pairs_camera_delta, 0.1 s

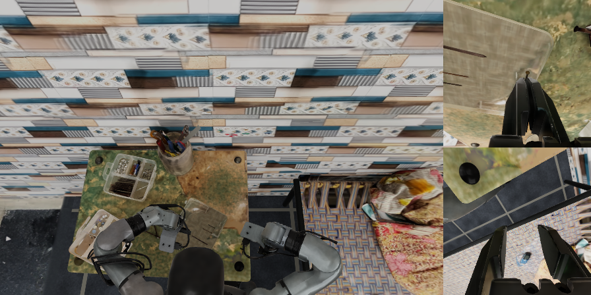R 146 323 1005, 0 45 89, 47 -79 40, 35. L -154 279 1089, 3 35 93, -97 -21 11, 1. Camera 1142, -1 -44 -90

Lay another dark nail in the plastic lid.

R: position x=+0 y=+0 z=+0 grip=+1 | L: position x=+19 y=-3 z=+2 rotation rx=+1.0 ry=-3.7 rz=-7.0 grip=-1
